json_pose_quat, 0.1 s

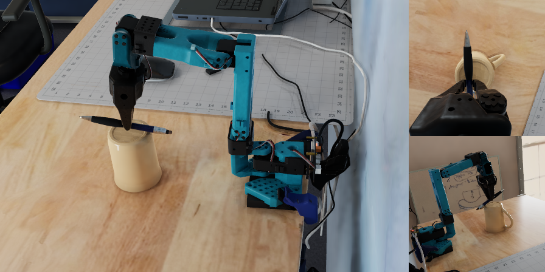R 206 -8 123, 14 1 -99, 13 -99 1, 8. Camera -39 597 596, 16 -76 -63, -99 -15 -7
{"arm": {"position": [0.206, -0.008, 0.123], "rotation": [0.002, 0.995, 0.067, 0.072], "gripper": 0.008}}

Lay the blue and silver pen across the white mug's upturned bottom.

{"arm": {"position": [0.205, -0.010, 0.115], "rotation": [0.001, 0.997, 0.043, 0.066], "gripper": 0.004}}
